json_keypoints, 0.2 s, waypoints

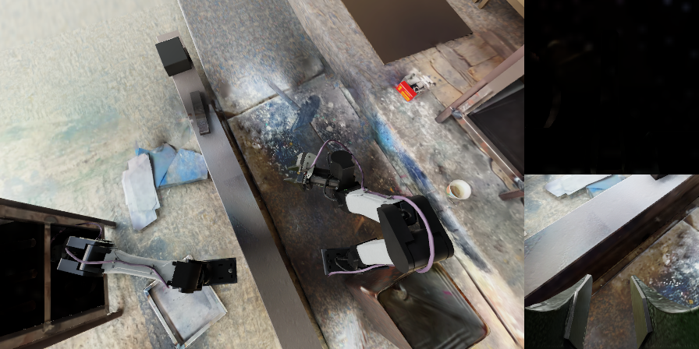R 296 -59 454, 38 88 -29, 92 -38 3, 40. L 107 827 155, -9 84 -53, 99 11 0, 19. Camera 40 44 1271, 31 -1 -95, -9 -100 -1
{"right": {"points": [250.6, -165.2, 488.7, 267.9, -48.0, 453.0, 323.3, -70.9, 455.1]}, "left": {"points": [118.0, 725.6, 218.7, 126.0, 828.9, 155.1, 87.5, 824.6, 155.1]}}

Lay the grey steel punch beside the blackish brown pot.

{"right": {"points": [250.3, -165.1, 488.5, 267.4, -47.9, 452.9, 323.2, -70.9, 455.0]}, "left": {"points": [117.8, 729.3, 208.4, 120.1, 829.3, 141.4, 100.1, 827.8, 141.5]}}
